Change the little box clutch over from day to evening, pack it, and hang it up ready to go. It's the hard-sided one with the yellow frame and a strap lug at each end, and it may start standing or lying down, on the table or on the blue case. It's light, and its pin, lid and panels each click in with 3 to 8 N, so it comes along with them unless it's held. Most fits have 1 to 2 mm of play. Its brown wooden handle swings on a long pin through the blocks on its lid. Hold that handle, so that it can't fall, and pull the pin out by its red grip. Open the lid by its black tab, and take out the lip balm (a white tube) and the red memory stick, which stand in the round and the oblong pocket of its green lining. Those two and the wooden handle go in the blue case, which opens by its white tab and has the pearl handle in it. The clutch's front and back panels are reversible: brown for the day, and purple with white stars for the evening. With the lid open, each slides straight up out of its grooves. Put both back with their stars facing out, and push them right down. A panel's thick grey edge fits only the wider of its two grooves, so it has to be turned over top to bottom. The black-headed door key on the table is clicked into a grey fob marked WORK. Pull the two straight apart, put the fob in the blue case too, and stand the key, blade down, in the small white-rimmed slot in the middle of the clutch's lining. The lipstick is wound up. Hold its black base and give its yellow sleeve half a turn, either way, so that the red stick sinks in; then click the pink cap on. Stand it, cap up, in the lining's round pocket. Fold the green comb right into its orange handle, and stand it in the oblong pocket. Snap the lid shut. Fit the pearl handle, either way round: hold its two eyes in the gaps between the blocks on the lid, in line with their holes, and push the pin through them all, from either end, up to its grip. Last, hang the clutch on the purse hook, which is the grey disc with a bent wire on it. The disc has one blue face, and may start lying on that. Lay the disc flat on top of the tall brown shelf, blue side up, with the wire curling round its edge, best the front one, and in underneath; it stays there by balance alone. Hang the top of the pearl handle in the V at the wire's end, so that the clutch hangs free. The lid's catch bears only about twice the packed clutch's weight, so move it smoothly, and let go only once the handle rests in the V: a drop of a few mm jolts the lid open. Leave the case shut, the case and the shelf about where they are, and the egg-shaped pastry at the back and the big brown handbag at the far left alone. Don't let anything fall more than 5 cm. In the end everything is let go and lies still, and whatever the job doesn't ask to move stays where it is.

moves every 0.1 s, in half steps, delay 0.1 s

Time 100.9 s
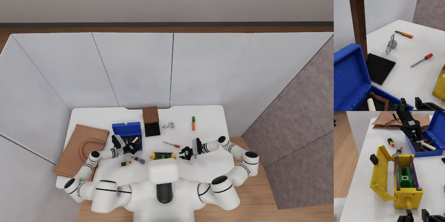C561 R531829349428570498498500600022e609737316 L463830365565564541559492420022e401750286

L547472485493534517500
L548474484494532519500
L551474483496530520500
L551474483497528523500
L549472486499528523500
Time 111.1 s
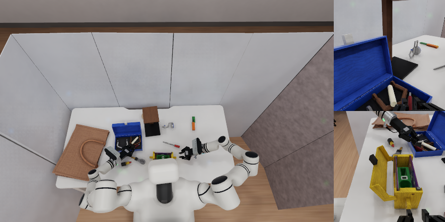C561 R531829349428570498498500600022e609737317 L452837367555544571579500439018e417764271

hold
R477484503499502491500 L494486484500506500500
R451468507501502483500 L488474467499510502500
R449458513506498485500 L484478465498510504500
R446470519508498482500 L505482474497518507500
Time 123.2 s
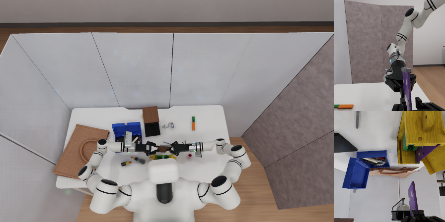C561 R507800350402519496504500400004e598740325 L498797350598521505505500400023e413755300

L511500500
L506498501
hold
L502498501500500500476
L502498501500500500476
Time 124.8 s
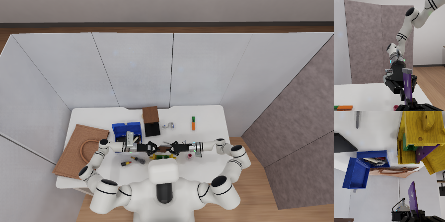C561 R507800350402519496505500400013e598740325 L500797350598521505505500400004e413756300

hold
hold
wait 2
R530494502
R559490504
R576492506
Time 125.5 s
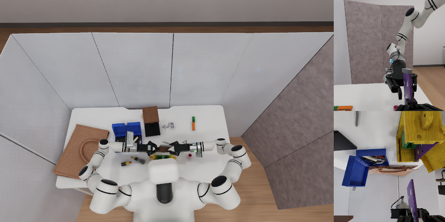C561 R510799350402517495505500400022e599739325 L500797350598521505505500400004e413755300

R569508501503500488500 L502506501500500515497
R562520498507498479500 L506510502500500530497
R546536498512498472500 L505508504504502536497
R531548498514498467500 L502510505503504538497
R524552495513496464500 L504508506503504538497
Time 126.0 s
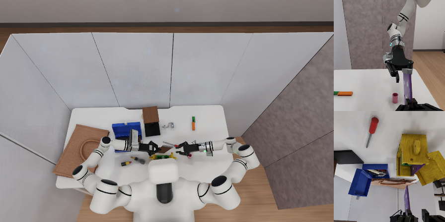C561 R524804349406533496506505400022e605732324 L501799350591540504505498400004e407749301

R523550497515496465500 L506506507505504539497
R523550497514496467500 L504506506505504539497
R522550494514496467500 L505506509506504537497
R521550496515494465500 L507504509506506537497
R521548496514494467500 L507504509504506536497
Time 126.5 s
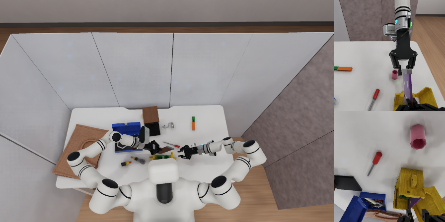C561 R529818347420560498513514402022e608722325 L501803350572569502505498400004e404733313

R513526499509498480500 L507498509506506522497
R504506500533472494500 L508498508506506522497
R504500502561442500500 L504506506501502533497
R507504499568436498500 L510502507504508536497
R510506496566436498500 L512504507504508536497
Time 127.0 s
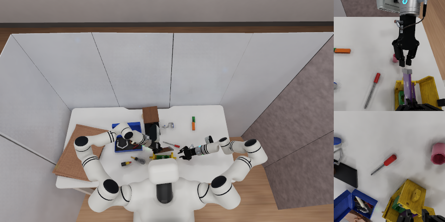C561 R530822348428569500542544421022e609720325 L501805351550587501505499400004e414720327

R506504496565436500500e509512489 L510506507501506538497
R506504496565436500500 L510504507501506538497
R503504497565436500500 L512506507501506538497
R503504497567436500500 L511508505501506538497
R504506495548454499500 L512512503501504522497
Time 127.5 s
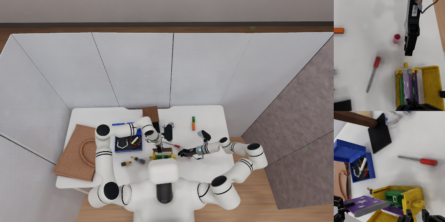C561 R530822348428569500569572499022e611723322 L502807353518598500502499400004e437711338

R505506493527472498500 L509514499501502507497
R504504495520480500500 L500516500500500504497
R501502498517482501500 L502514501
R503504497518482499500 L504514502
R503502499518482499500 L504514502501502503497
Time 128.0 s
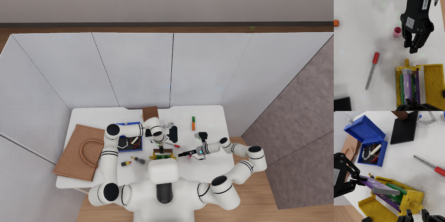C561 R531823348428569500565567535022e612726319 L503811353510600500501500400004e446712339

R503502497515484500500 L504514502
R502502496539464501500 L504508502
R503504497561442500500 L503502503
R503506493565436500500e501510492 L503500503
R502504494566434498500
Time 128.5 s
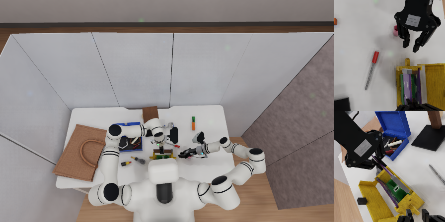C561 R531822348428569500543545578022e613728317 L503813353509600500501500400004e447713339

R503502499565436500500
R501500498567436500500
R503506493535464500500
R503504493504492500500
hold
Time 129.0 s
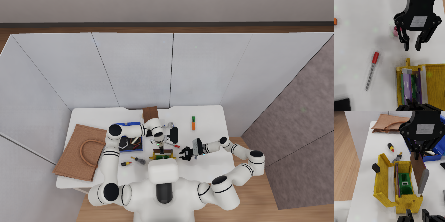C561 R531823347428569500500500600022e613731316 L503813353509600500501500400004e448713339

hold
hold
L498504499499500502497
L496506498498502504497
L497514497
L497522497
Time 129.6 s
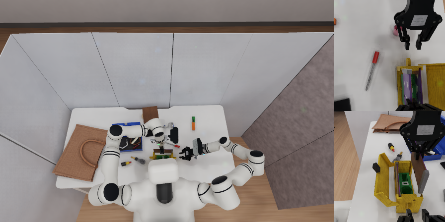C561 R531823347428569500500500600022e613731316 L503814353508600500500500400004e449714339

L499528497
L499532497
L499540497
L499544497
L497530497
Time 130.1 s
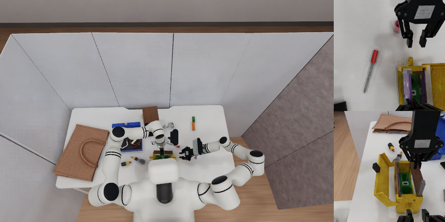C561 R531823347428569500500500600022e613731316 L503822353507600500499500400004e450718338

L499526497
L499528497
L497528497
L499520497
L499516497
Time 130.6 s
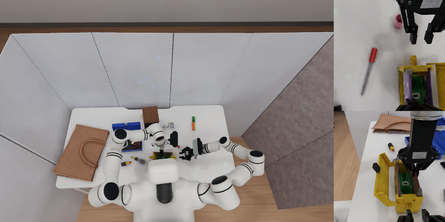C561 R531823347428569500500500600022e613731316 L503828353507600500499500400004e451723337

L499516497
L499516497
L499512497
L499512497
L497516497
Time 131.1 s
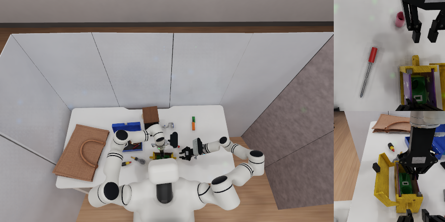C561 R531823347428569500500500600022e613731316 L503831353507600500499500400004e452725337

L497512497
L497506497
hold
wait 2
L499502497500498500515
L499502497500498500515
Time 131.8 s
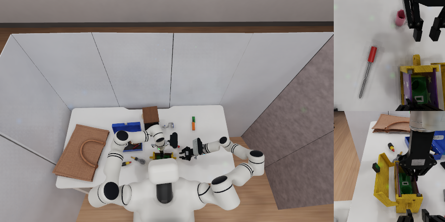C561 R531823347428569500500500600022e613731316 L503833353507600500500500400005e452726337

L499500497500500500511
hold
hold
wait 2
R499524497 L496470498499500497500
R497544497502502501500 L495446496501500494500
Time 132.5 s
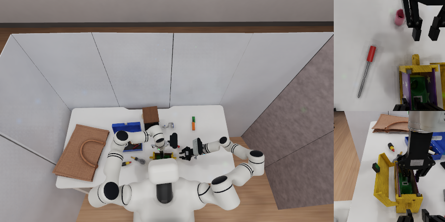C561 R531823348428569500500500600022e613731315 L503832352508600499500499400017e451726337

R494538493 L494452499
R494518493 L490476487501502483500
R496504498 L489488474500500470500
L482496471500498470500
L484496476500498474500
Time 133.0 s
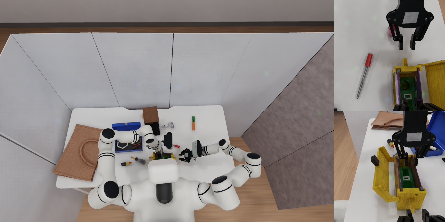C561 R531829347428569501501500600022e611736314 L502824348524597500499500400017e436722336

L490498478498500480500
L492500488498498488500
L497498492499498491500
L498496488501500487500
L495498487500498485500
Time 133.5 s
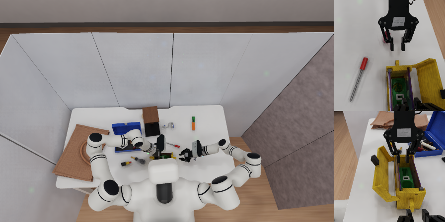C561 R531829347428569501501500600022e611736314 L501824344538593500499500400017e423725331

L493498486500498485500
L492498488499498487500
L495500491499498493500
hold
hold
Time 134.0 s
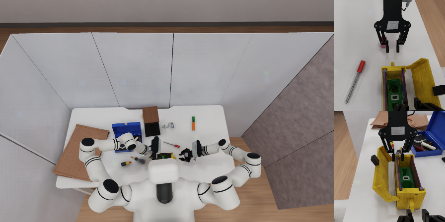C561 R531829347428569501501500600022e611736314 L499824341547588500499500400017e415727326

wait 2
R485514500 L508514501
R474526500 L514524502
R472526499 L515528500
R476520501 L513522499
R486514503 L507514499
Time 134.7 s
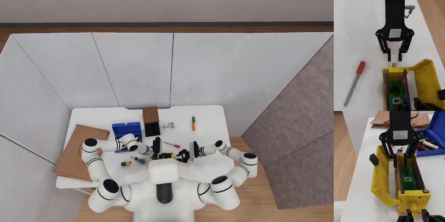C561 R526833347428569501501500600022e608740315 L502827342547588500500500400017e417730326

R490512502 L505512498
R490512502 L504514500
R488512502 L507514499
R490510502 L507514499
R491510501 L507512499
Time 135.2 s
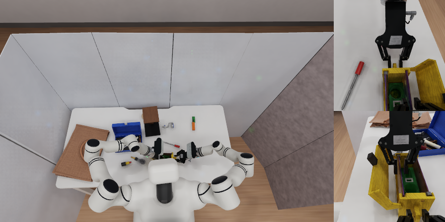C561 R523836347428569501501500600022e606742316 L504830342547588500500500400017e419732327

R490512502 L505512498
R493508501 L504510500
R497504501 L501506498
hold
R500500500499500497478 L501502498500500500482
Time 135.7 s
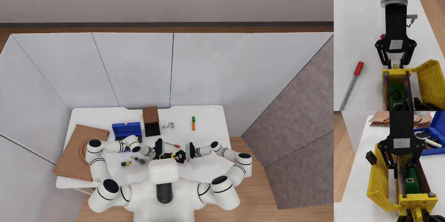C561 R521838347428569501501500600022e604744316 L504832342547588500500500400017e421734327

R501500503499500497478 L500502500500500500482
R500498504500500500489 L501500498500500500492
R502500501500500500494
R501500498500500500494
R500500500500500500494
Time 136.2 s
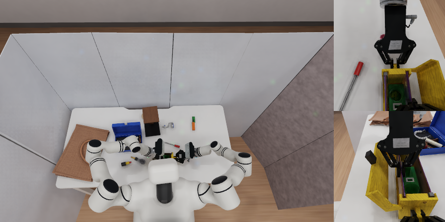C561 R521838347428570501500500600008e604744317 L505832342547588500500500400004e420734327

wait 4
L500488500
L500474500
L499452502
R503504503 L503436503
R502500501500500500518 L501430503
R500498500500500500518 L499426502
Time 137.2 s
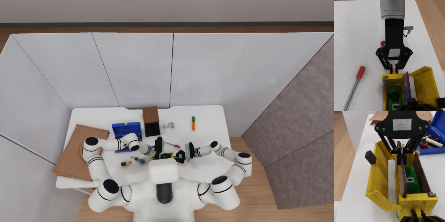C561 R522838347428570500500500600009e604744317 L505822341547588500500500400004e418728328

R500500500500500500514 L499454502
L498454504
L497438501
L504434506501500498497
R520476500 L499460506498498490497
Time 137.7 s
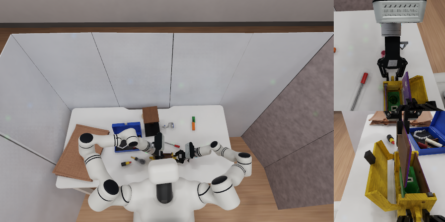C561 R522838347428570501501500600024e604743317 L505808342547588500500500400004e415719328

R539454499498500504500 L495480507494496482497
R549452503 L491490507493492480497
R532454503501500509500 L491494511491490475497
R506444502500498520500 L492496514490488467497
R497444503497500523500 L489500515486484466497
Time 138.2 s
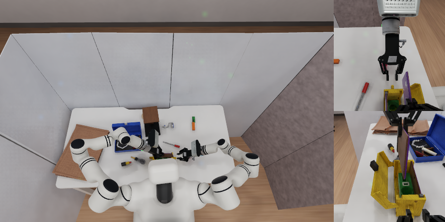C561 R527826347424564500499499600024e610738314 L504802343563578498501496400004e408723321

R498450504498500521500 L489500511484484465497
R497448503499498523500 L492498509485486463497
R495448502499498523500 L492498509485486463497
R492446503497498523500 L492498509484488465497
R492446503499498523500 L493498510487488464497
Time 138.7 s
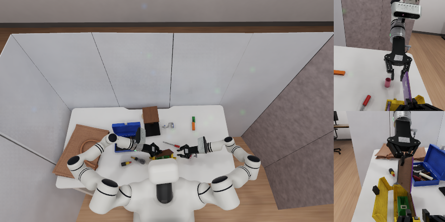C561 R526812349412547498498500600024e611740312 L502801346584554498508485401004e403740307

R491446505499498523500 L495496511487488464497
R490446502499498523500 L493498510486488466497
R493468501498500514500 L497498507492492479497
R493474501499500513500 L498498506492494479497
R492468503500498515500 L499492508493494475497
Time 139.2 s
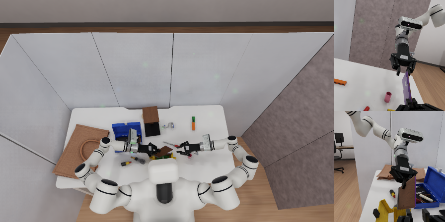C561 R524800350405531497497500600024e609742313 L500801349595531502510475404004e410752302

R492468503498498514500 L498496510492492479497
R493484501499500506500 L502494505497496488497
R489490500500500504500 L501496503461492494497
R487488501499500506500 L501496503432486495497
R487488501499500506500 L501498503439488496497
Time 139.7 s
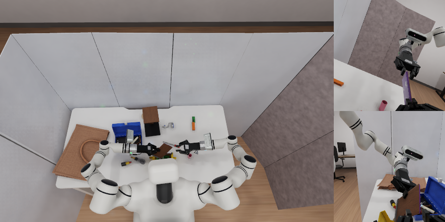C561 R523794350403523496496500600024e607743313 L499800349598519504513452413004e415755303

R485496500 L499500502447488497497
R485500500e496496509 L499498502449490498497
R483502499e496496509 L499498502449490498497
R484500502 L499500502451490499497
R492500503 L498500504429486498497
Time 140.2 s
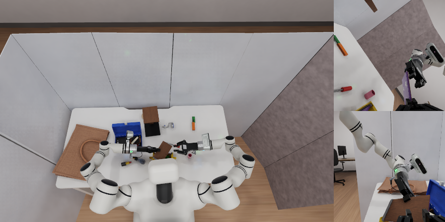C561 R519794350402521496496500600024e606744314 L499800349598519504518415451004e414754304

L501498503406480497497
L500498504399480496497
L499496502400480494497
L498498504399480496497
L499498502399480496497
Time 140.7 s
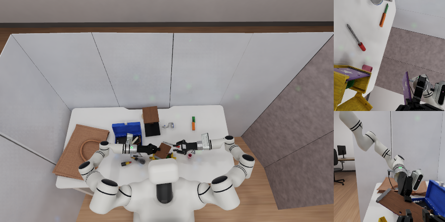C561 R518794350402521496496500600024e606744314 L500800349598519504516410541004e412752305

L499498502401480497497
L499498502399480496497
L500498504399480496497
L500498504400480494497
L498498504447488497497
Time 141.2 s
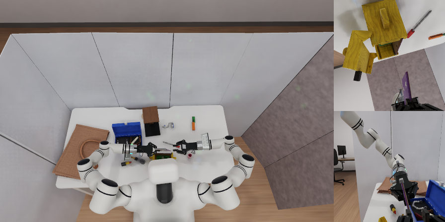C561 R518794350402521496496500600024e606744315 L500800349598519504499486599004e410748307

L498498504491498501497
L498498504
hold
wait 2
R481504498
R466508499499498502500
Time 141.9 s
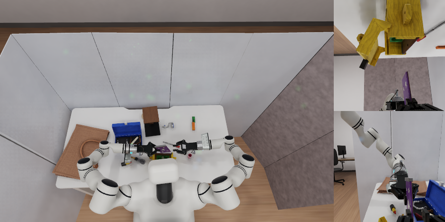C561 R518794350402521496496500600024e605744315 L499800350598519504496500600004e410747308

R462508497
R468508497
R482506497
R486502496
R484502497
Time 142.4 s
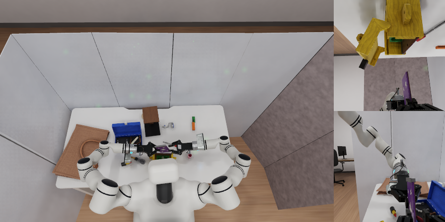C561 R511796350402520496496500600024e602746316 L499800350598519504496500600004e410747308

R482502497
R484502497
R484502496
R484502497
R490502498
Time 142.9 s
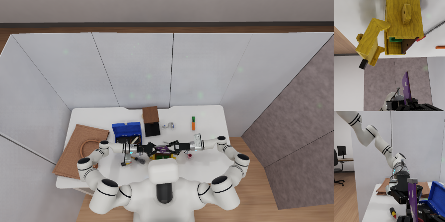C561 R508797350402520496496500600024e601747316 L499800350598519504496500600004e410747308

R496500498
hold
R501502498499500502477
R501502498497500501477
R498500499498500499488
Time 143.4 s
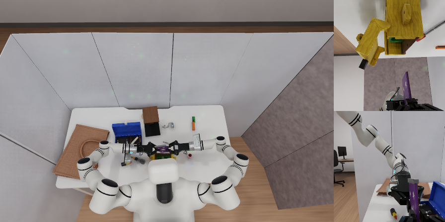C561 R507797350402520495495501600009e600748316 L499800350598519504496500600004e410747308

hold
hold
hold
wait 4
L502500501500500500519
L502500501500500500519
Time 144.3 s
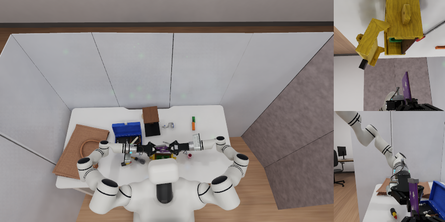C561 R507797350402520495495501600004e600748316 L499800350598519504496500600006e410747308

L500500500500500500514
hold
hold
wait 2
L470494498
L442488497
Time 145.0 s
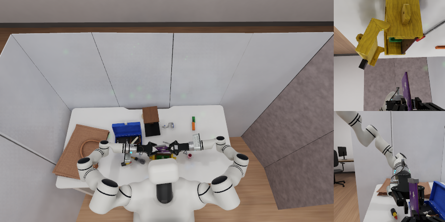C561 R507797350402520495495501600005e600747317 L499800350598519504496500600021e409747308

L426490501
R500504496495494487497 L433504500502500510500
R497508492489488474497 L440518498506504518500
R497506497492486468497 L458536495508506527500
R498506499494486467497 L474548495510508533500
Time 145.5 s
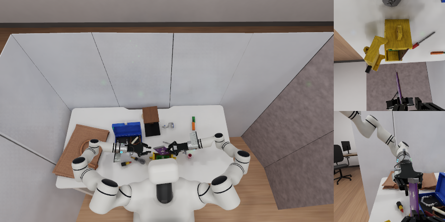C561 R506798348406531488491509599005e601742320 L484801349596527503498498600021e405742307

R498506499496484468497 L480550496509508534500
R498504499496484468497 L479550498509508534500
R496504498498486469497 L481550498511510535500
R496502500502486470497 L481550498511510535500
R496504500504486471497 L481548498512508533500
